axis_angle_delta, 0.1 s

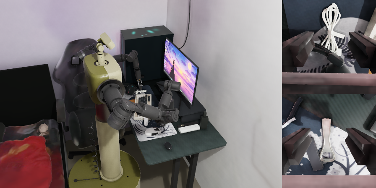R 476 -45 62, 18 13 -98, 39 -92 -5, 54. L 426 430 59, 14 -2 -99, -15 -99 -1, 53. Camera -292 -1392 1320, 31 77 -56, 93 -37 0

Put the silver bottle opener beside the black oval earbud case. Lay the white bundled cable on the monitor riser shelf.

right position: -0.2 0.4 0.1; rotation: 0.44 -0.12 0.89 0.6; gripper: 5.6
left gripper: 5.6
